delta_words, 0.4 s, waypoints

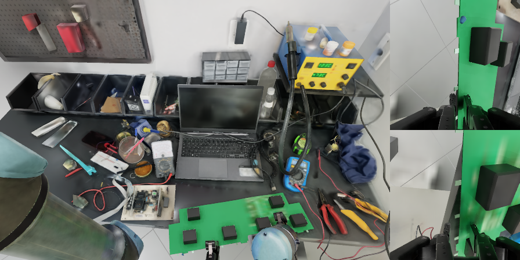R 280 725 145, 46 84 28, -14 -24 96, 30. L 40 730 109, 16 74 65, -11 -64 76, 13. Camera 760, -3 78 63, 100 3 0

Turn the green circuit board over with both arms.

R right 1 up 5 near 3 tipaway 1 open 8 L right 2 up 4 near 13 tipaway 0 open 13
